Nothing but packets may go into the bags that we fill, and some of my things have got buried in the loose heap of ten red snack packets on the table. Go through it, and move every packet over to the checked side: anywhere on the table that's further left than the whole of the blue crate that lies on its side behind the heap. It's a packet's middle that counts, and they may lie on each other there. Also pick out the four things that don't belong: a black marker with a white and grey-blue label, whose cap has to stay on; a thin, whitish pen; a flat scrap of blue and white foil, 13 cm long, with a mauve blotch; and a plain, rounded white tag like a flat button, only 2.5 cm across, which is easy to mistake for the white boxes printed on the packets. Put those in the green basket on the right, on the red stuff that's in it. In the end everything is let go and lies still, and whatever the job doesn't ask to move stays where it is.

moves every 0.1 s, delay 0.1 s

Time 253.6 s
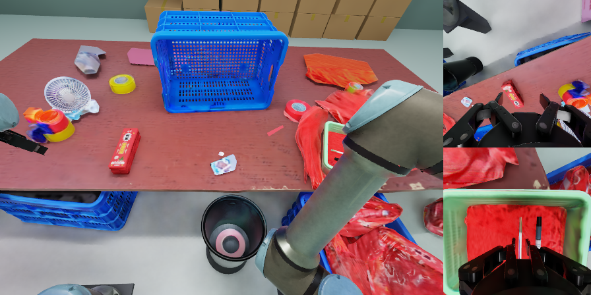C549 R653676397500600501466501406026 L361626352519593530409505541088

hold
hold
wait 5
R499493500
R499486500
R493468501
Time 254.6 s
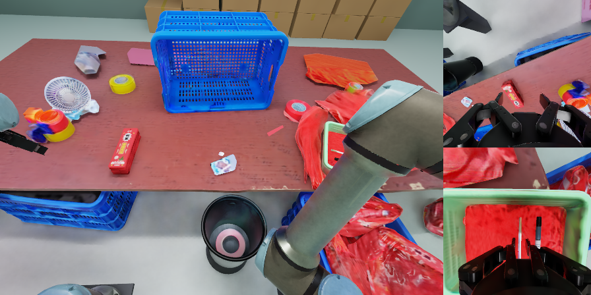C549 R653676397499600500466499406026 L361626352519593530409505541088

R488455502501501499500
R466451504501503499500
R449457506501505500500
R431474507500506500500
R427487507500507500500
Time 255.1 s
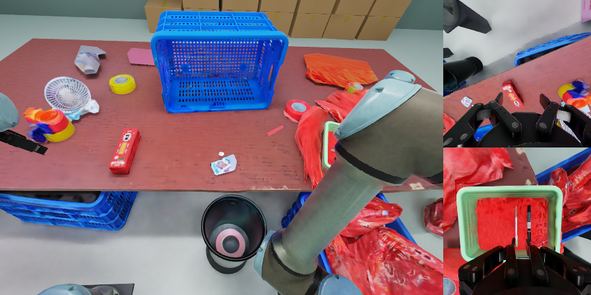C549 R640658398500600500463500407026 L361626352519593530409505541088

R423498507500507500500
R424499507500507500500
R424503507500507500500
R423505507500507500500
R424508507500507500507
